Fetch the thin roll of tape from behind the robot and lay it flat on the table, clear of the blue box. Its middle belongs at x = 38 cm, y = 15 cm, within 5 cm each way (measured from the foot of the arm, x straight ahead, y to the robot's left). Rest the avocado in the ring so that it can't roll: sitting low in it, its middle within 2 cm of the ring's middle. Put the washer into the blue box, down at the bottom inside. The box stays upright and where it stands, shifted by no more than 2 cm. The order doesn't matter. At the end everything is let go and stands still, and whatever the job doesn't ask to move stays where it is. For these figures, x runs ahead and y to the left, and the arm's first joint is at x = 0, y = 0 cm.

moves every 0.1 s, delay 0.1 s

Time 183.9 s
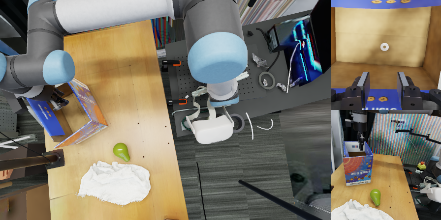C580 R407667291501600500444501583030

R501458500
R500480500
R500497500
R500497500
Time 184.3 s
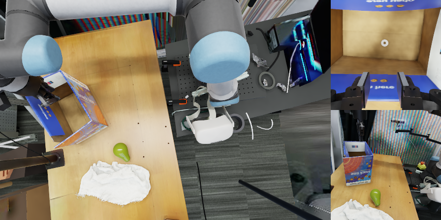C580 R407655291501600500444500583030

R500498500
R501498500
R501499501
R501499500
R500500500
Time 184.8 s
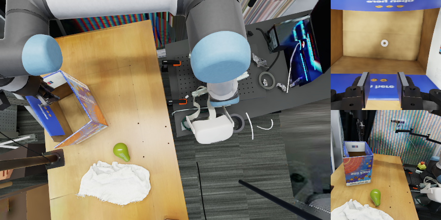C580 R407654291500600500444500583030

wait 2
R503501495500499500500
R510501481500495500500
R523501460500490500500
R538501438501483499500
R555503422501478499500
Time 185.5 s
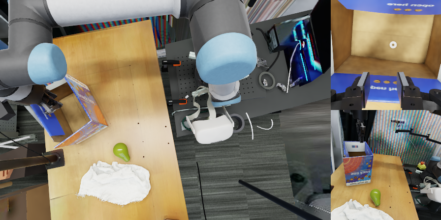C580 R413654279501600500435500576030

R571504410501473499500
R588504405501469499500
R603504404502466498500
R617505409502464498500
